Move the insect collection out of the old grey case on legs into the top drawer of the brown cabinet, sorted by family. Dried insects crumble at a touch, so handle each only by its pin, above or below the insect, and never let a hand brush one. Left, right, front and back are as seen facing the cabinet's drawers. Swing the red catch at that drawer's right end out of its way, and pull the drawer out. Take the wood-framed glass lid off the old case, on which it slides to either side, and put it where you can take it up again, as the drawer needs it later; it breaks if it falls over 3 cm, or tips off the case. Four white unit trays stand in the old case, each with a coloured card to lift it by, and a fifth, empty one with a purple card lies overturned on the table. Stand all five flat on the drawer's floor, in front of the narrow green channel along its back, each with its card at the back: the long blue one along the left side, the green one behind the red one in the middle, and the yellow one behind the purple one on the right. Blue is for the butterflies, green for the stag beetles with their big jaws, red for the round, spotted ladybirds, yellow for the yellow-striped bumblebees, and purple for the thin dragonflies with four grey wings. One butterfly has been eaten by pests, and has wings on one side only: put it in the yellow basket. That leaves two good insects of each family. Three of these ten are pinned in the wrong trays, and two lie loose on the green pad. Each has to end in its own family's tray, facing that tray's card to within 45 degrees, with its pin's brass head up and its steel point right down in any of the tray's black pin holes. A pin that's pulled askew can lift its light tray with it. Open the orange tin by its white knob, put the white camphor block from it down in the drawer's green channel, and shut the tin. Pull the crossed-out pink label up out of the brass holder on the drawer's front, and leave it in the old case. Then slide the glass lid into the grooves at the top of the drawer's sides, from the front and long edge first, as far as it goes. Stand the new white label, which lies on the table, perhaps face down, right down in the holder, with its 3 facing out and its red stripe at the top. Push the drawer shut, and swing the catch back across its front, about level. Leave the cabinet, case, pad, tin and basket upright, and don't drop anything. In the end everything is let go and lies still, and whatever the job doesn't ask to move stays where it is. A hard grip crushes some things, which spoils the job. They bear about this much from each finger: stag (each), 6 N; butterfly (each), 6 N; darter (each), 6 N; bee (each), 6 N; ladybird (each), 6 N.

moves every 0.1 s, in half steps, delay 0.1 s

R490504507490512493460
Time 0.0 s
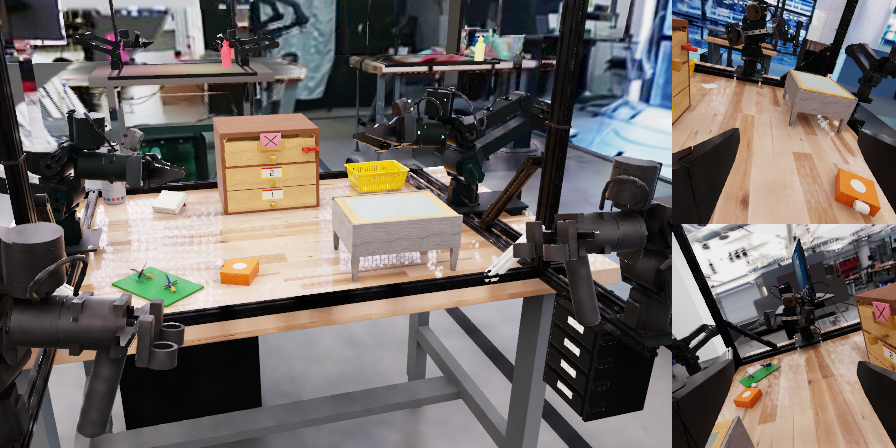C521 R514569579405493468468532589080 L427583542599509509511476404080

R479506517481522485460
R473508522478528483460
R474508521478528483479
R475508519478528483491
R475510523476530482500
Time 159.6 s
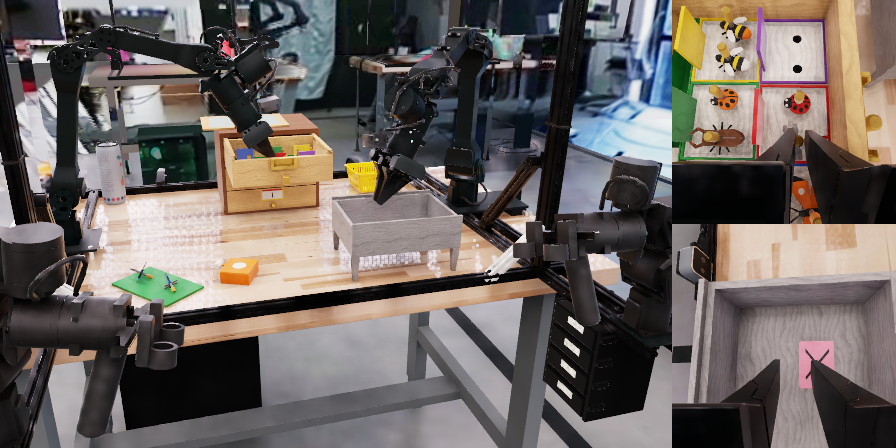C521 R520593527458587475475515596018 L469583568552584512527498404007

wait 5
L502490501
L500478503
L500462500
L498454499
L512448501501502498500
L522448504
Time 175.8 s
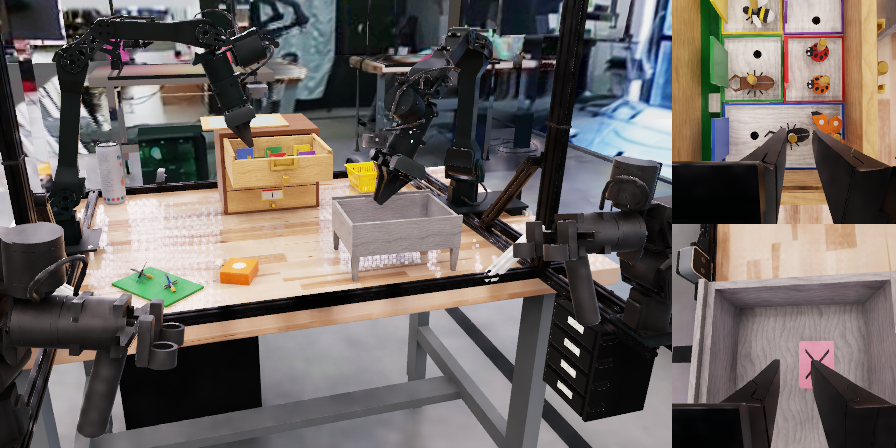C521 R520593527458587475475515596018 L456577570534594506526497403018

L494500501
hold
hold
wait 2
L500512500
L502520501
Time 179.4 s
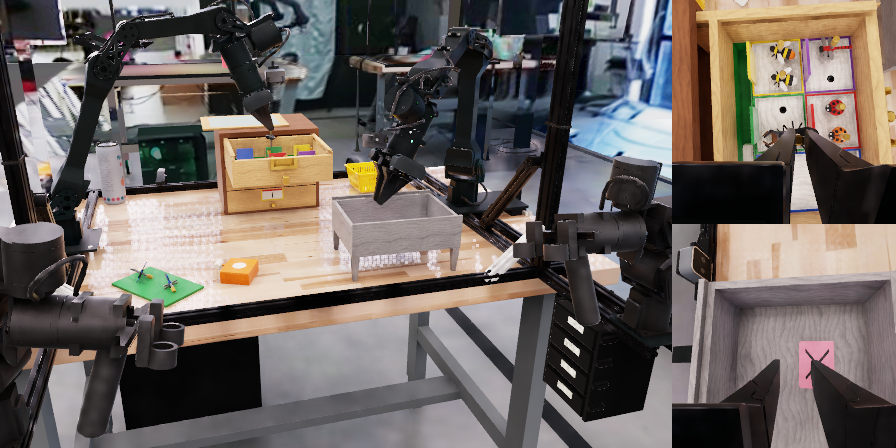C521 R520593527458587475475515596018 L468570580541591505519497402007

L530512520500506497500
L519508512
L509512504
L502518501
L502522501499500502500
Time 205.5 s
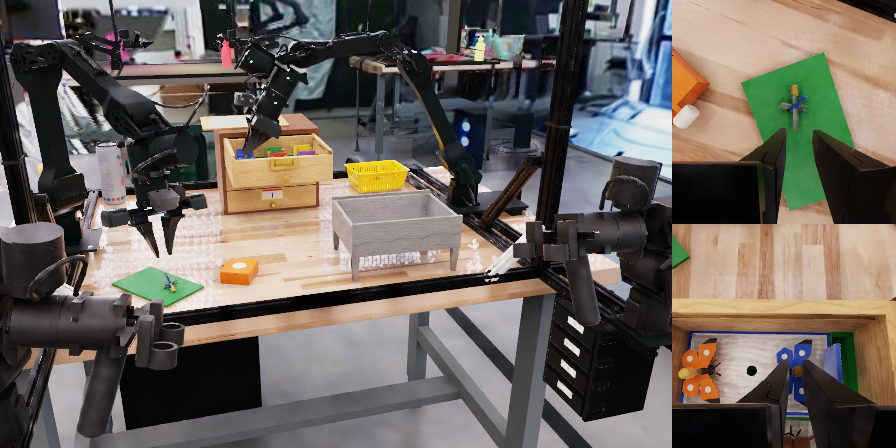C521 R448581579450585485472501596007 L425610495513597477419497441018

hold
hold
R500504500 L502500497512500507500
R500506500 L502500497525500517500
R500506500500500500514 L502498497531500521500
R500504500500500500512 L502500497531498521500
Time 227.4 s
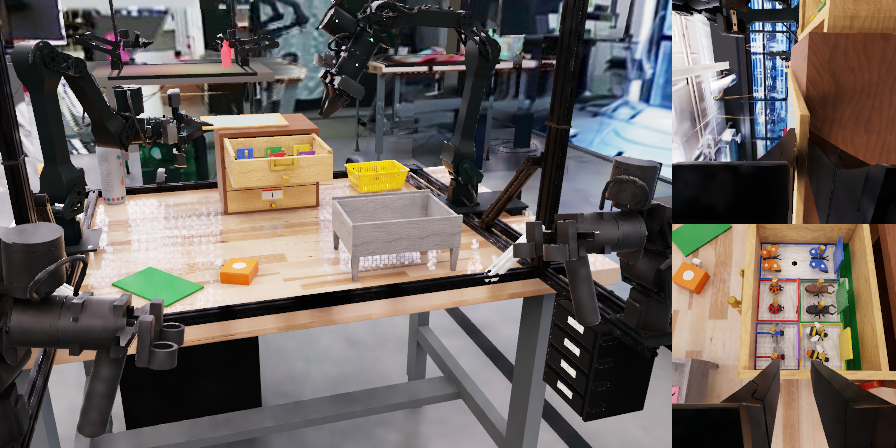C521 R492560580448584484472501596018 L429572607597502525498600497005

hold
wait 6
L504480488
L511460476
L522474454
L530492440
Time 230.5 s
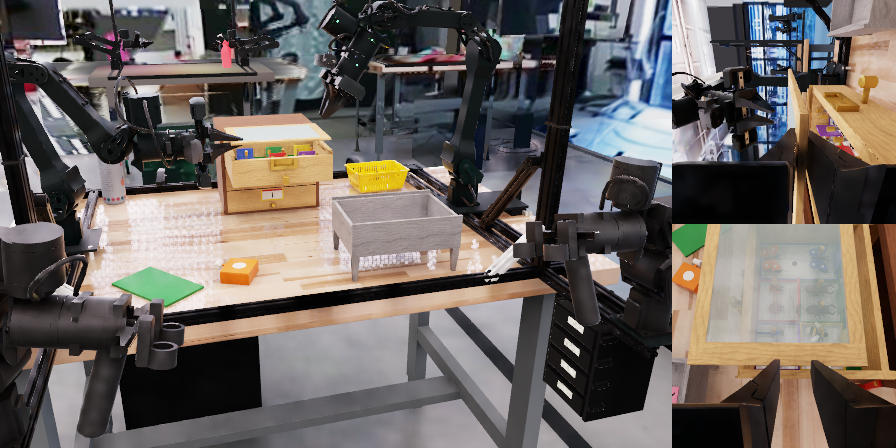C521 R492560580448584484472501596018 L456568550597503525498600498005

L528504431
L517502461
L516502457
L519506442498500499496
L522506429
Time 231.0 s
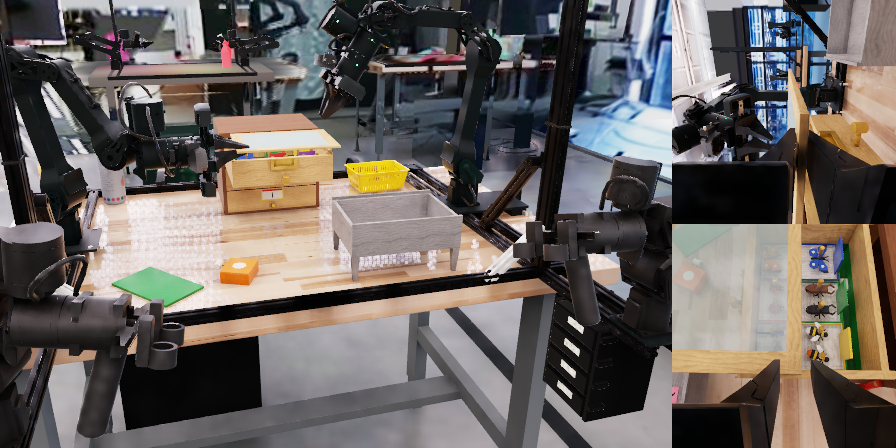C521 R492560580448584484472501596018 L461569537597502526498600499005

L514504458
L512506461
L514508455
L513506450
L512506461
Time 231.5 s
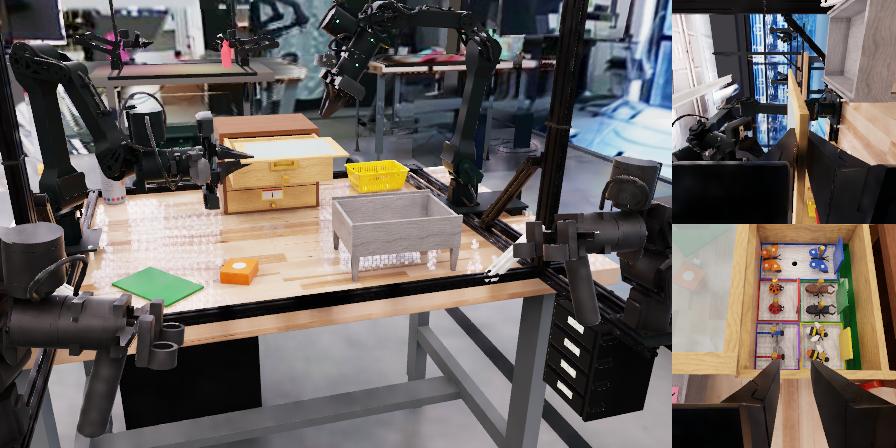C521 R492560580448584484472501596018 L465570523597502526499600499005

L507506470
L502512487
L501518498
L500522503
L500516503
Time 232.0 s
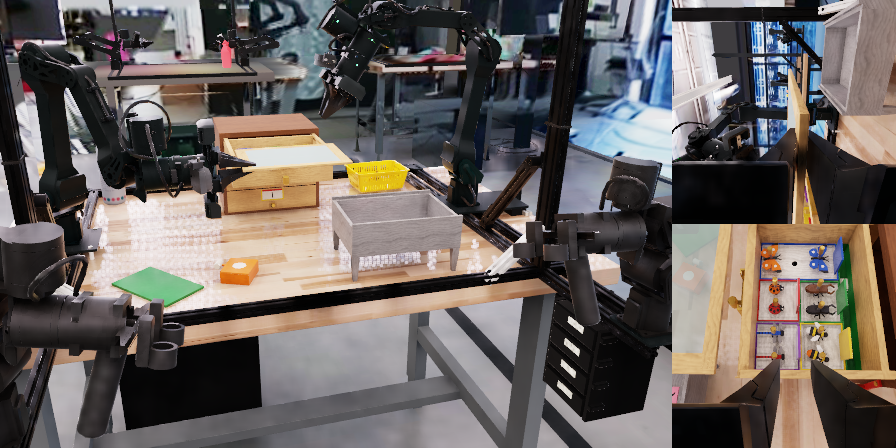C521 R492560580448584484472501596018 L466573519597501526499600499005

L499514502
L499514502
L499512502
L499512502
L500512500
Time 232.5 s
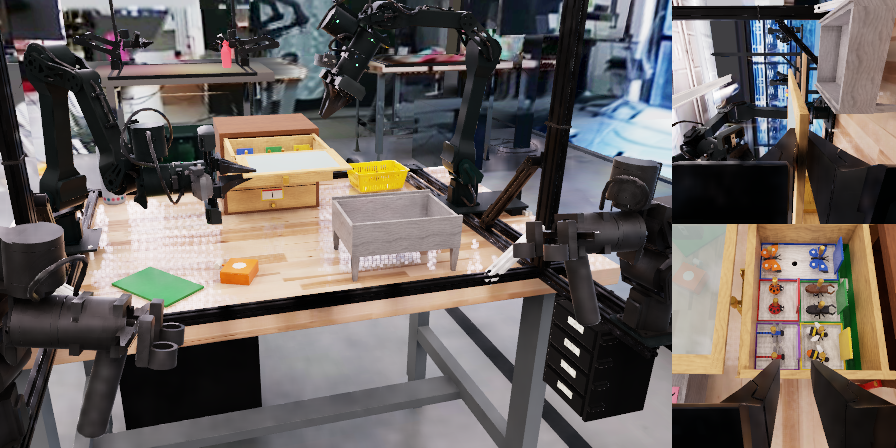C521 R492560580448584484472501596018 L466576520596501526499600499005

L500508500
hold
hold
hold
R509500469500498500482 L497502510
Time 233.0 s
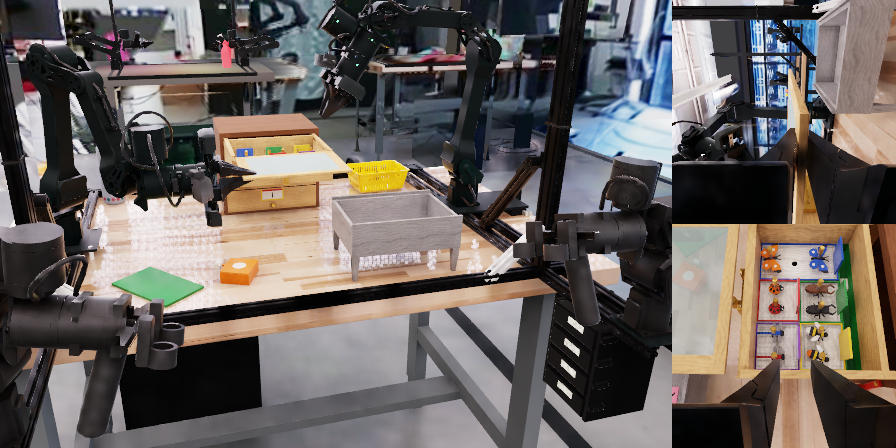C521 R492560580448584484472501596018 L466577520596502526499600499005

R516500442500500500482 L493504520499498502496
R514500453500500500492 L493502515
R511498456 L497500510
R512500454 L497502510
R515500451 L497504510
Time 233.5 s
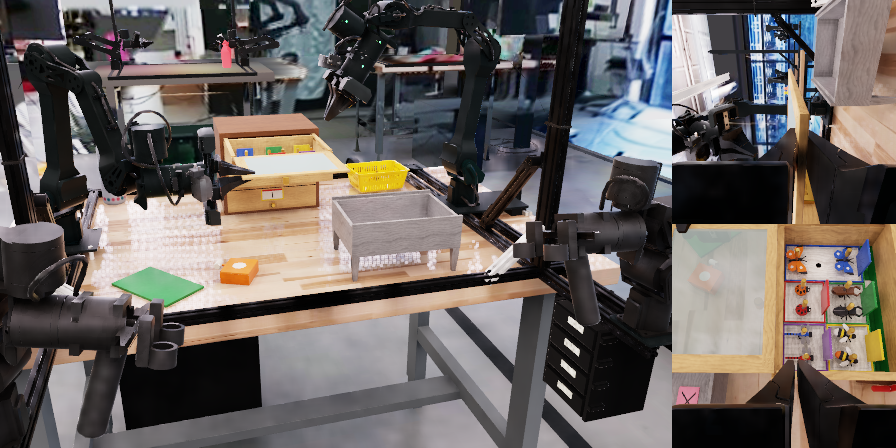C521 R495560569448584484471500596000 L465577523596502527498600498005

R507500478 L496502512
R502502491 L495500516
L493500522
L493500522501498498496
L495500519
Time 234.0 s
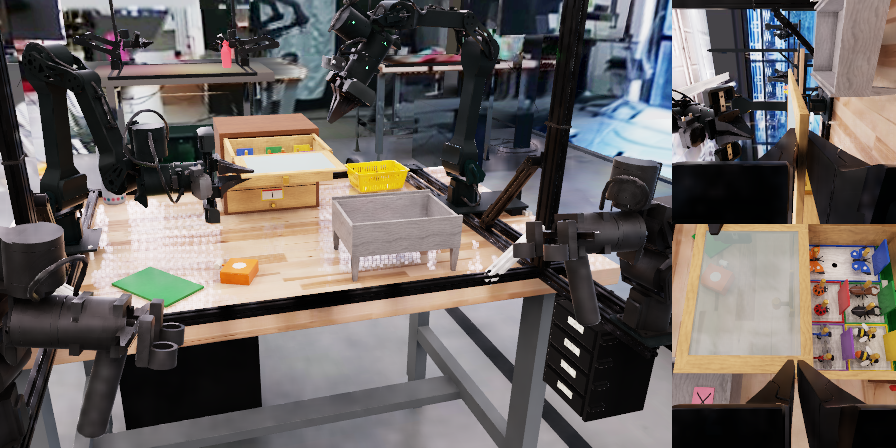C521 R496560564448584484472500596000 L464578527596502527498600498005

L496500515
L496500512
L497498510
L497500510
L497500510
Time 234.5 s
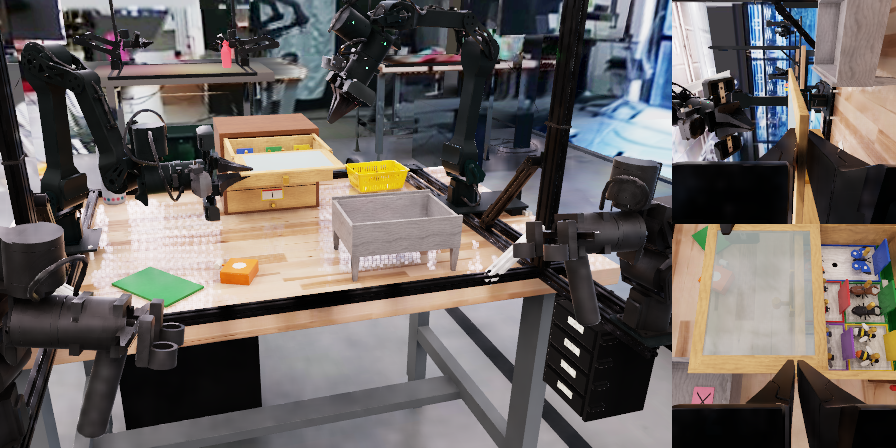C521 R496560564448584484472500596000 L463578531596502528498600498005

L497500510
L497500508
hold
hold
hold
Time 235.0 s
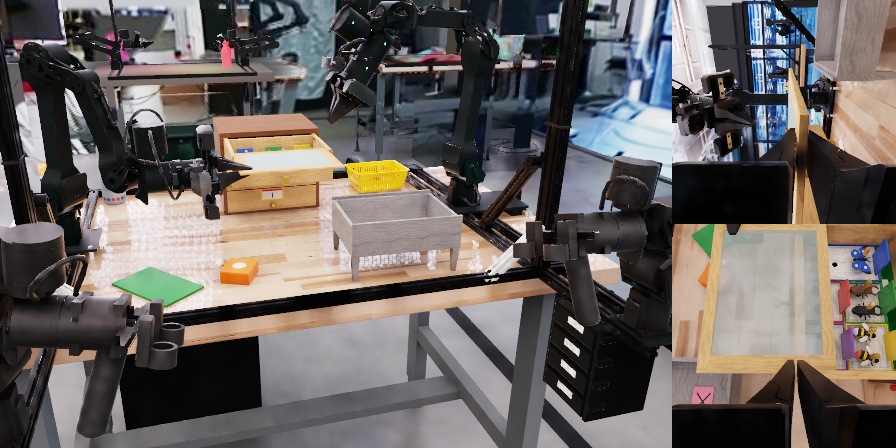C521 R496560564448584485472500596000 L462578533596502528498600499005

hold
R489508474497504500500
R480518447497508500500
R474522432499510502500
R483512459499506502500
R485514461499506502500
R478516450499508502500
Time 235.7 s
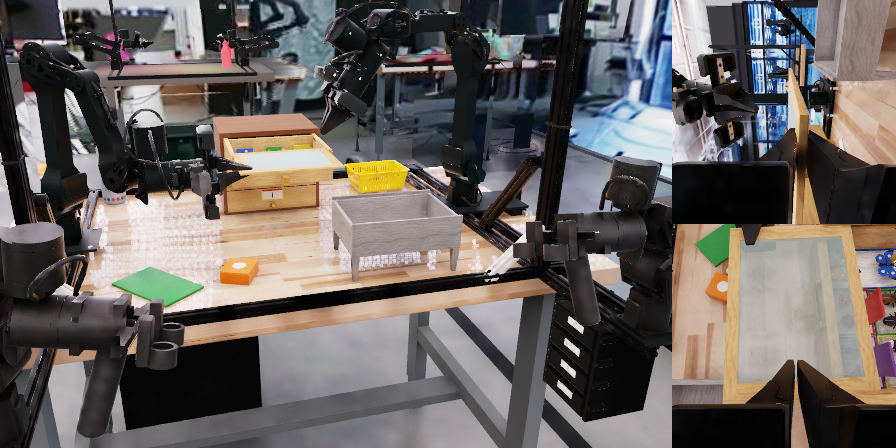C521 R492564553446583487477501597000 L462578533596502528498600499005

R474522432499510502500
R484514458499506502500
R485514461499506502500
R477516447499508502500
R472522434499510502500
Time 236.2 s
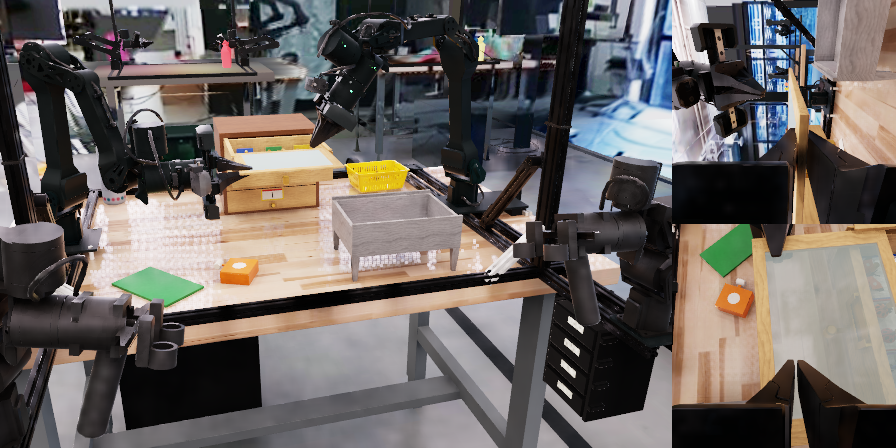C521 R487569541445583490483501598000 L462578533596502528498600499005

R483514459499506502500
R485522466499506502500 L500498500502500501514
R480534460499506502500 L501496498502500501513
R484536478 L501494498500500500510
R491530506 L500494500
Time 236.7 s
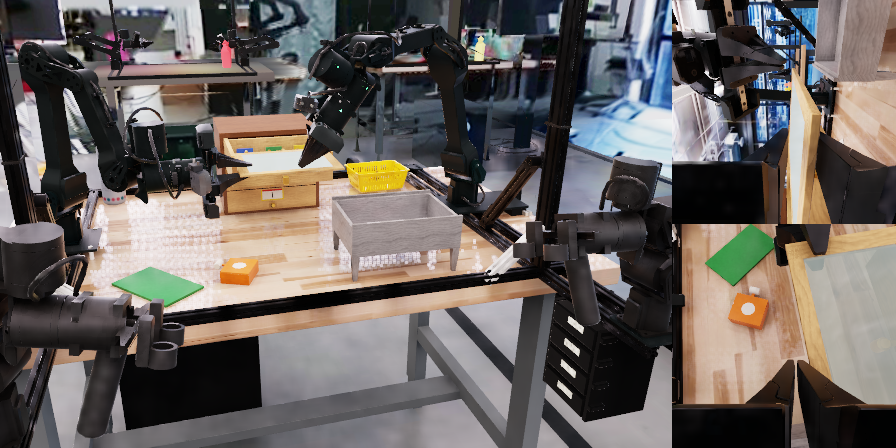C521 R483576530443582492488501599000 L462577532596502528498600499016

R491516531
R488502539
R487496550
R482496559
R484496558 L472500491
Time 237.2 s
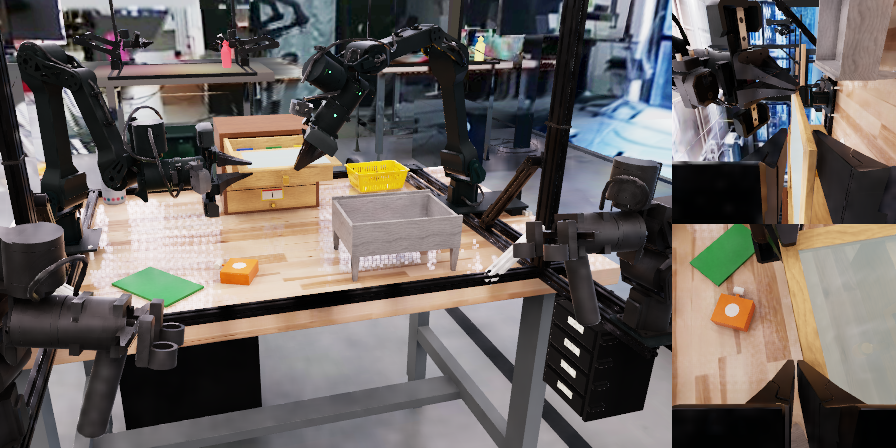C521 R479578540443582492489502599000 L462577533596502528498600499017

R485500556503500500500 L445502483
R488500542 L447506484
R489500544 L459502494487496500500
R485500556 L467500500476492499500
R486500555 L474498505466488499500
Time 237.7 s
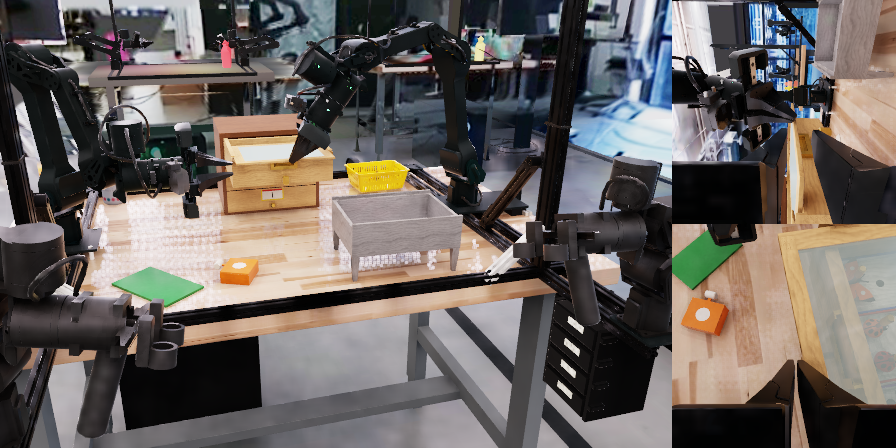C521 R476578551443582493489501599000 L452576530596503529499600494017

R490500540 L481498508463486499500
R493500525 L483498509461486498500
R493500522 L483498509460486497500
R496500512 L484496511461486498500
R499500504 L486496509461486498500
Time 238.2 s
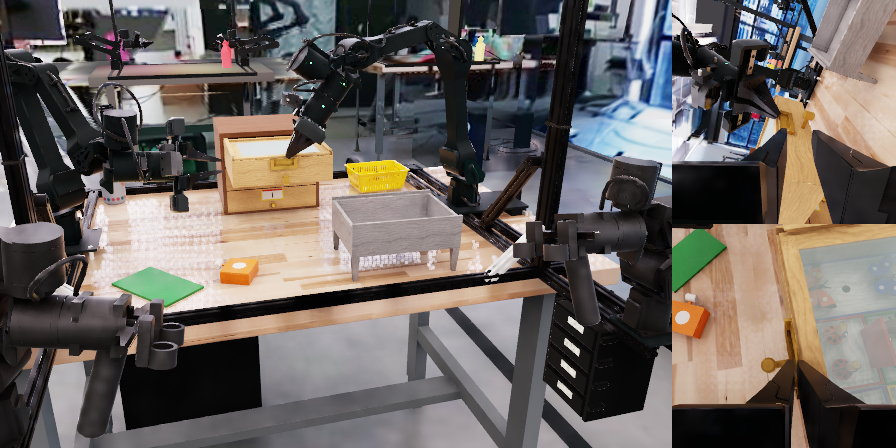C521 R474578559444582492488502599000 L447575532592512538503593462017

L484496508460486497500
L484496508460486497500
L484496508461486498500
L484496508461486498500
L484496508461486498500
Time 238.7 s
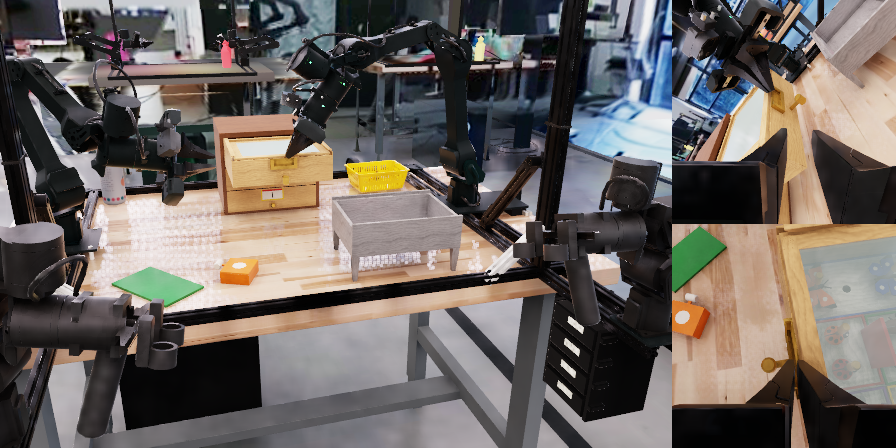C521 R474577559444582492488502599000 L443574535587525543511575434017

L484496511462486497500
L484496508462486497500
L484496508460486497500
L484496508460486497500
L484498508460486497500
